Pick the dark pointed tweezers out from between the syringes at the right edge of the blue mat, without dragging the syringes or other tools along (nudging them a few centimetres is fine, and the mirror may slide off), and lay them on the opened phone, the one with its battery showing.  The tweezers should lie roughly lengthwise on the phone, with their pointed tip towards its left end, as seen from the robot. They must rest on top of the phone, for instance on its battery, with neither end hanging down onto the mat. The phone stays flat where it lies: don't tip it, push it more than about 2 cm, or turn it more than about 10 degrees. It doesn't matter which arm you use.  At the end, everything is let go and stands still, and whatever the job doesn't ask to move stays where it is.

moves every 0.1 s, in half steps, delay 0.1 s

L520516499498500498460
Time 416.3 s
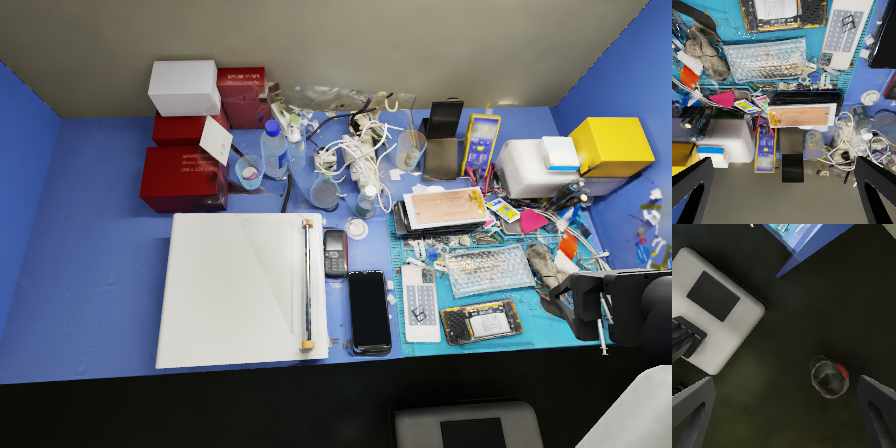C568 R675623237491597521573492568089e723535175 L583604274498595531400501492089e524568198

L542534495494500496460
L561546494492500493460e516518525
L567552493490502493460e518514527
L566542499495502492470
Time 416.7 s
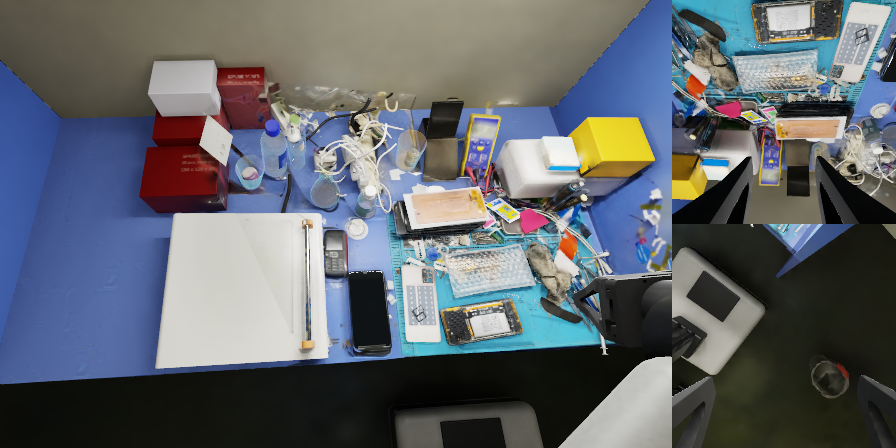C568 R675623237491597521573492568089e723535175 L590612272500596527400502491032e526571201

L540518507498498494486
L542528497494500494500e513502517
L551546493492500493500e519502521
L562548496493500491500
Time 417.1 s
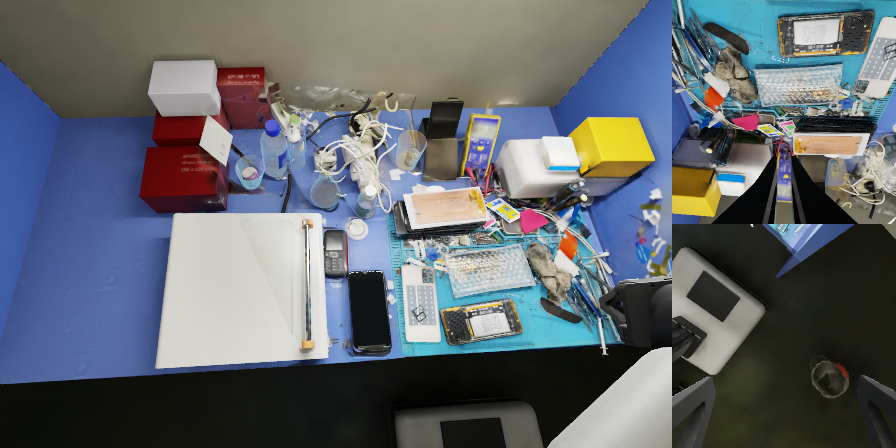C568 R675623237491597521573492568089e723535175 L599618272503597524401506491008e529573205

L542522503496500494500
L542530501496500494500
L548546497494498494500e522508524
L563560490489500491500e530512530
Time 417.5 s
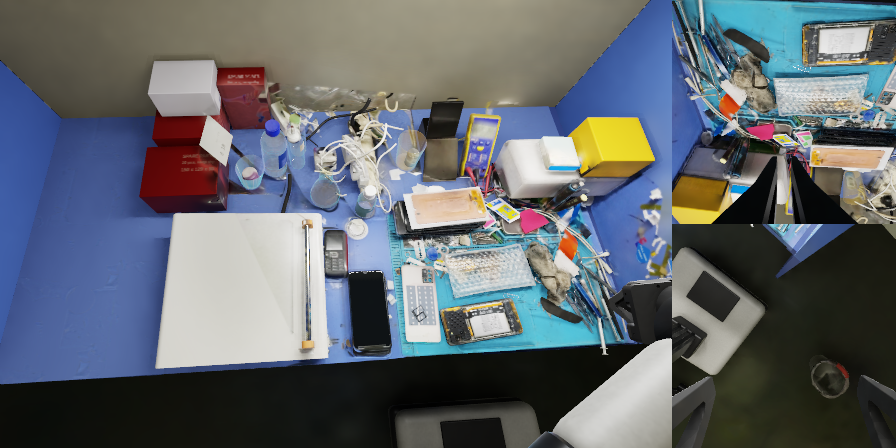C568 R675623237491597521573492568089e723535175 L609627273508597521401510489008e533577209

L540528497494500496500
L541518509500498496500
L550540499496500494500
L563556492491500491500e534530526
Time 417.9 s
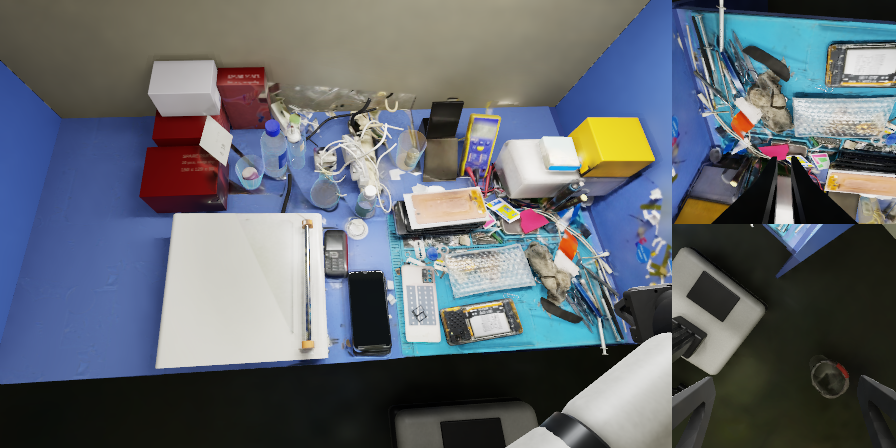C568 R675623237491597521573492568089e723535175 L616633274510598519401513489008e537579213

L543542489490500493500e523510518
L538534497494500496500
L546534507498500494500
L560552498495500492500
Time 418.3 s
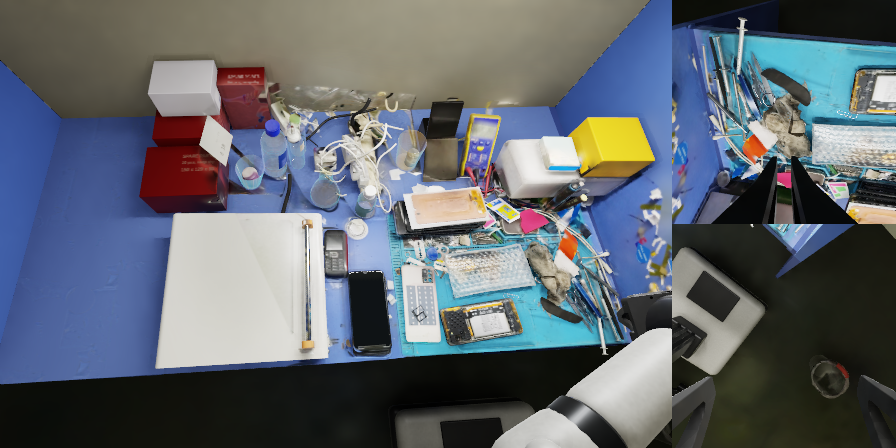C568 R675623237491597521573492568089e723535175 L623641273513598515402515488008e541584216

L543540489492500493500
L541540489492500493500
L549548493492500493500
L555554494493500491500
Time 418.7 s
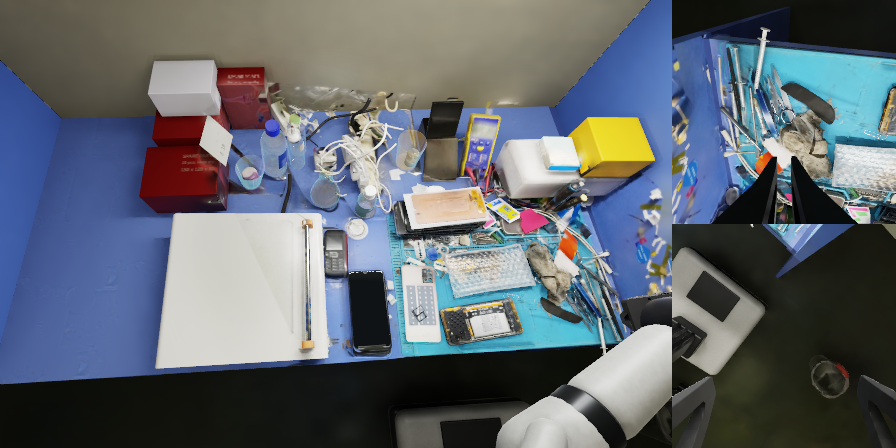C568 R675623237491597521573492568089e723535175 L631649273517598512403518487008e546590219

L543538489492500493500
L535532490494500496500
L530530494496500496500
L531532492494500496500
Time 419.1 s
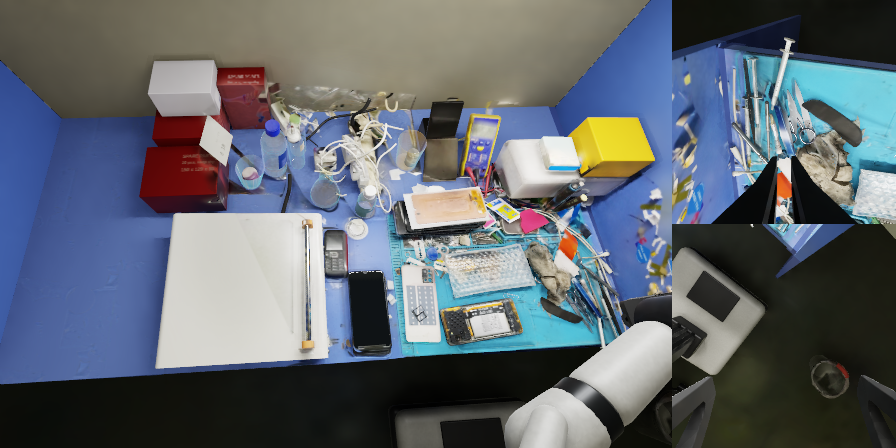C568 R675623237491597521573492568089e723535175 L637656273520598509403521486008e551596221

L527526490494500496500
L524520494
L521516491
L519518491
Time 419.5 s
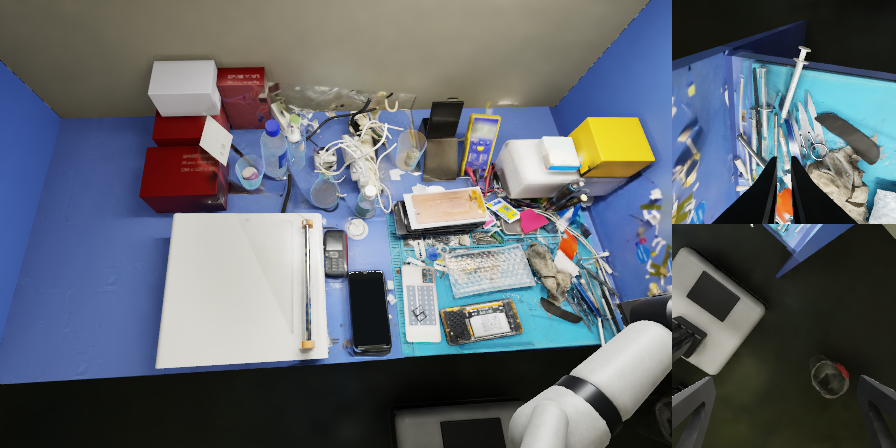C568 R675623237491597521573492568089e723535175 L640660273522597507404523485008e555599221

L519516491496502498500
L519516493
L519514491496502496500
L515510491
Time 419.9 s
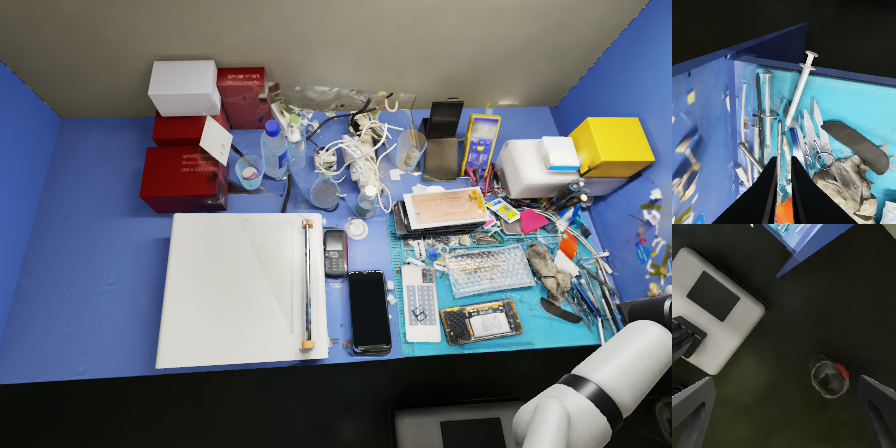C568 R675623237491597521573492568089e723535175 L642663273522597506404523484008e556600222

L509506493
L506502494
L509502493
L509502493
L508502495
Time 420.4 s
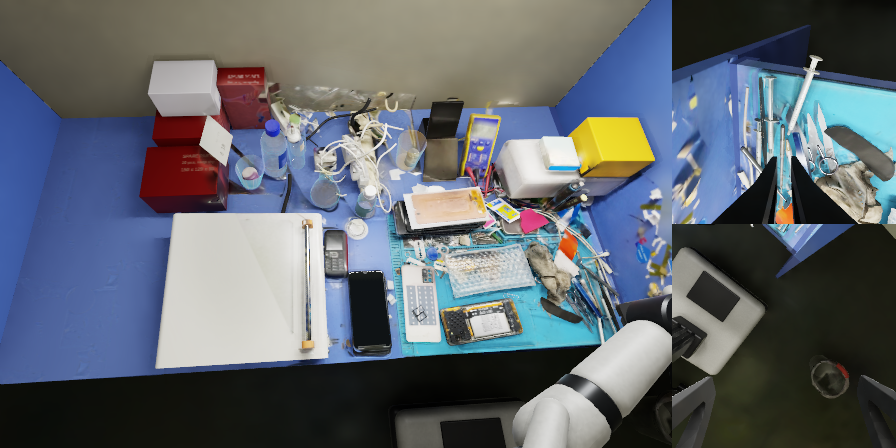C568 R675623237491597521573492568089e723535175 L643664272523597506404524484008e557601222

L506502494
L502502496
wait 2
L516520497
L530534498
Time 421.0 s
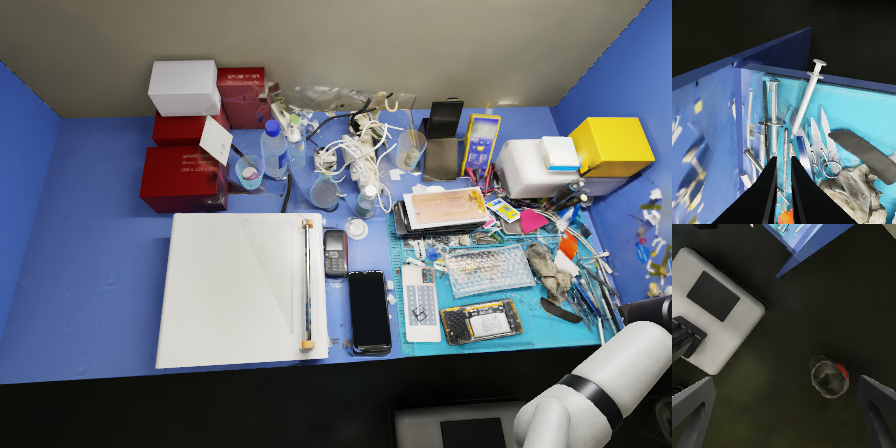C568 R675623237491597521573492568089e723535175 L644665272523597506404524485008e558602222

L532534496
L526524500
L516522503
L512522501
